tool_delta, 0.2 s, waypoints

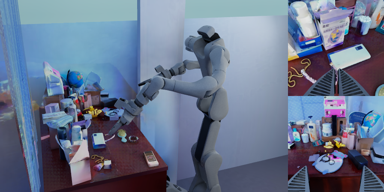R -14 686 2070, -88 37 -30, -32 1 95, 118. L -187 758 1473, -64 76 7, 12 1 99, 6. Camera 853, 0 34 94, 100 0 0

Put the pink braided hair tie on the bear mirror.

L504541507499500500497
